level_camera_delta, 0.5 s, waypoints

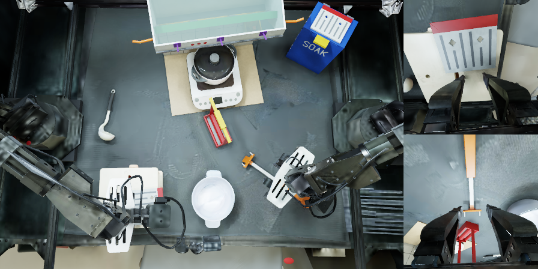R 189 790 52, -14 98 10, -60 0 -80, 39. L -181 741 -43, 0 100 2, 2 2 -100, 29. Camera 870, 0 98 20, 100 0 0

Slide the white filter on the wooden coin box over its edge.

R500500500500500500499 L517500501500500499501
